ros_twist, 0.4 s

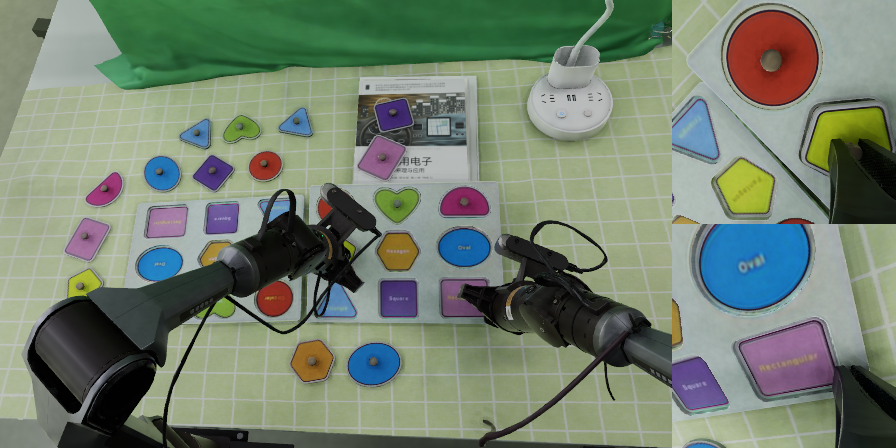R 228 -131 23, 25 17 -95, -29 -93 -24, 5. L 303 114 43, 31 -7 -95, -64 -75 -15, 12. Camera 1 -5 837, 41 13 -90, 6 -99 -12

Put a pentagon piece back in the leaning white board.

right_twist: {linear: {x: 0.000, y: 0.001, z: 0.000}, angular: {x: 0.00, y: 0.00, z: 0.00}}
right_gripper: {position: 0.004}
left_twist: {linear: {x: 0.002, y: 0.000, z: 0.000}, angular: {x: -0.04, y: -0.01, z: 0.01}}
left_gripper: {position: 0.032}
